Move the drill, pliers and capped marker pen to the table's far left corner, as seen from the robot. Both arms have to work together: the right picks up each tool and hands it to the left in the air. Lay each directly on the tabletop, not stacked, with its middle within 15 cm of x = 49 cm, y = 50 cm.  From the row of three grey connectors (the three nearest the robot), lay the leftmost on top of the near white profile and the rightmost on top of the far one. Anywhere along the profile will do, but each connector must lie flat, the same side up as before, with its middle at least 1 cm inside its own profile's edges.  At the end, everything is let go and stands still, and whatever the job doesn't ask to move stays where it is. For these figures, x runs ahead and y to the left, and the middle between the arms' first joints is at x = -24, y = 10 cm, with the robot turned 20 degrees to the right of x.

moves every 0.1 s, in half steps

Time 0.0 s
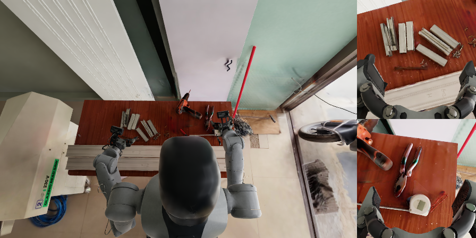C570 R563770352489560579599498515121e575763230 L415761326521556580596502473121e424751204

R478498512501488502460
R459496524502478501460
R433498543505464503460
R413504553507452504473
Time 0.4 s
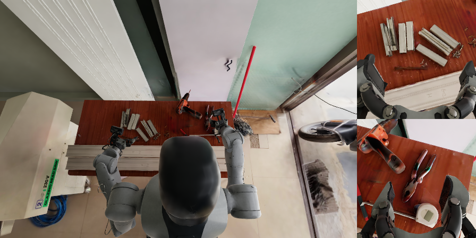C570 R552770357472558576594500535073e577762236 L415761326521556580596502473121e424751204

R409516560507448504484
R409526560505448505494
R409536560505448505500
R409540560505450505500
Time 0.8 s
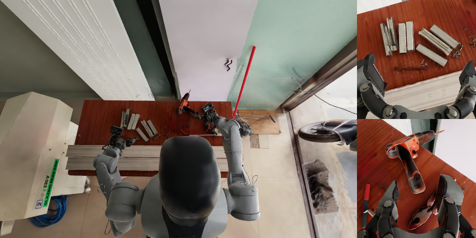C570 R533776368442552562573500568063e579759253 L415761326521556580596502473121e424751204

R408552558505450505500
R406556559505448505500
R426552549503460503500
R445540540501472502500e497440594
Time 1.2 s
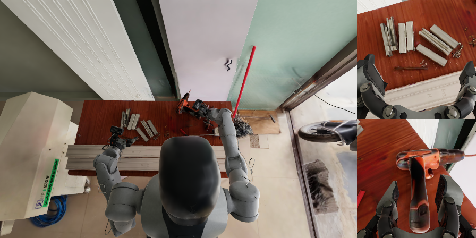C570 R515786378423548543548500588063e577752272 L415761326521556580596502473121e424751204

R470520521500484500500e506460554
R498510509501494496500
R503500503
hold
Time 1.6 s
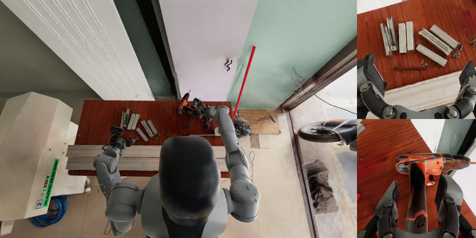C570 R513788380421548539544499590063e577748278 L415761326521556580596502473121e424751204

hold
hold
R499506502
R497512503
R497514503
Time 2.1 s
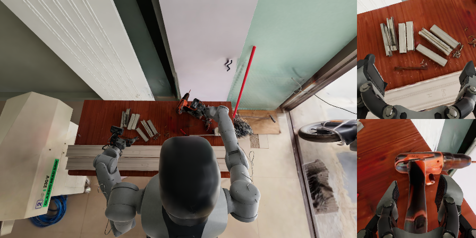C570 R513790380422548539544499590063e578747278 L415761326521556580596502473121e424751204

R495512504e514486513
R495512504e518482514
R501516502
R499516502
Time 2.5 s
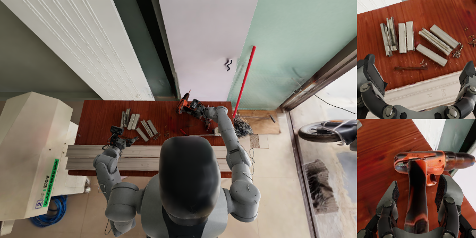C570 R512792381421548539544499590063e579745280 L415761326521556580596502473121e424751204

R497514503
R495512504
R495512504e506484515
R493512504e509484516
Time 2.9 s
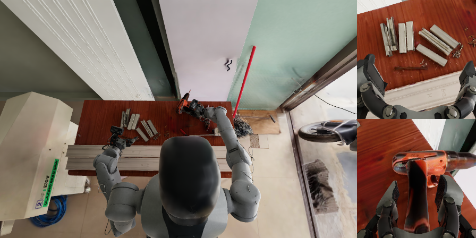C570 R511794381421547539544499590063e579744282 L415761326521556580596502473121e424751204

R501516502
R499514502
R497512503
R492510502
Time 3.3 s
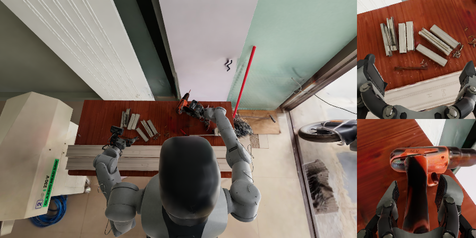C570 R511797381422548539544499590063e579742283 L415761326521556580596502473121e424751204

R495512504
R493512504e496486516
R494512502e498486515
R500508500
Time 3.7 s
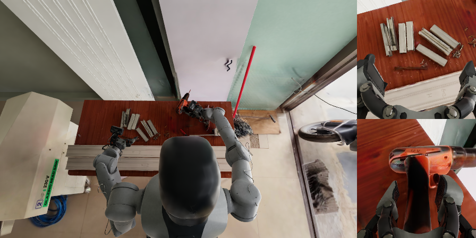C570 R510800382421548539544499590063e578741285 L415761326521556580596502473121e424751204

R502504501
hold
hold
hold
hold
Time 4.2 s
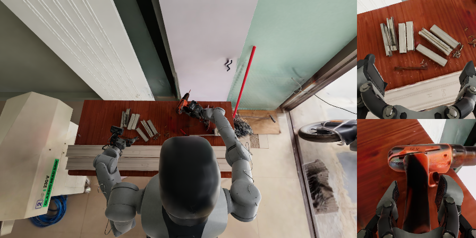C570 R510800382422548539544499590063e578741285 L415761326521556580596502473121e424751204

R499498502500500500466
R500498500500500500466
R499500498498500501478
R499500498498500501485
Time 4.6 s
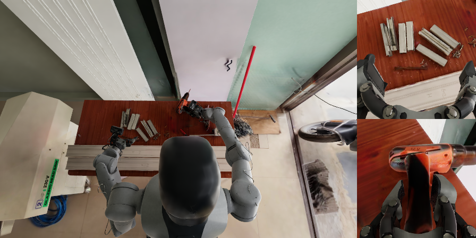C570 R510800382422548539544499590044e578741285 L415761326521556580596502473121e424751204

R500500500500500500485
R500502500500500500485
R500488500e516492504
R500474500e523490502
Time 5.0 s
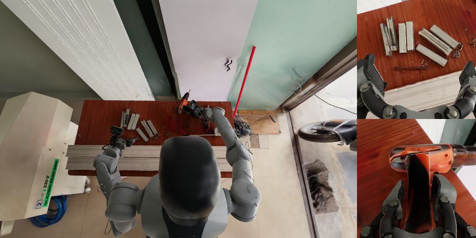C570 R510799382422549539545500589044e579740285 L415761326521556580596502473121e424751205

R502448499 L507498511496500501460
R499424504 L514498519495502504460
R465408495506498507490 L522492534493504506460
R438408484506498509490 L525492539489504505479
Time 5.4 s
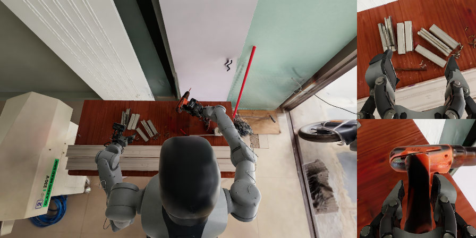C570 R508790380423551539545499590044e584740283 L418762330520561576596502472074e420752211

R403424462505494509490 L535486551487506506491
R385438452505494509490 L539486560486506508500
R371444446505494511490 L543482565486508510500e428486602
R366444441505492511490 L544482563484508511500e423472604
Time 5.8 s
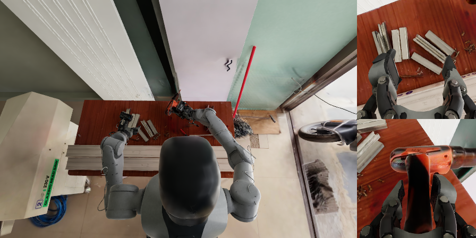C570 R488782371421548538543499590044e581744281 L426760341520571568595503469070e411752229

R368446441505492509490 L539486560482508511500
R368446443505492509490 L542484563484508509500
R377446444505492509490 L542482563486506508500e468460612
R387448450505494509490e440514493 L540484564484506511500e448434607
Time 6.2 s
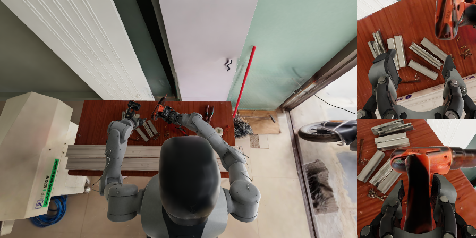C570 R465776360419546535540499592044e572747280 L434758353518580557593504465070e403745251

R413456463505496509490e450512493 L535486561483508513500
R434460472503496510490 L535484561484506511500
R466468489502498506490 L535484561484506511500
R482474496 L535486561482506511500e494408599
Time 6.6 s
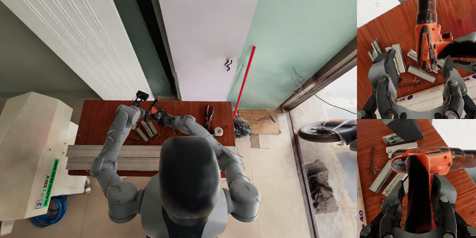C570 R455774355417545534538500592044e566748279 L443756364515588545591505460070e398731271

R490476501 L530484556486504510500
R490474503504500505490 L522484550490504509500
R492476502504498505490 L523490537491504505500
R492476500504498505490 L518492528493502504500e515454541
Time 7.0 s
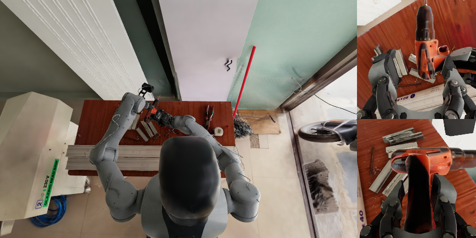C570 R455774355417545534538500592044e566748279 L447755373512592538590506457070e401719284

R492476502504498505490 L511494516e506470523
R492476502504500505490 L502494508
R492476502504500505490
R492476502504500505490
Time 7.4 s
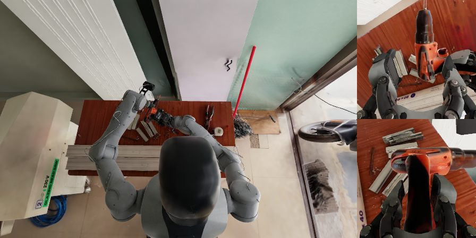C570 R455774355417545534538500592044e566748279 L448754374511592537590506457070e402716286

R492476502504498505490
R492476502504498505490
R492476502504500505490
R493476504
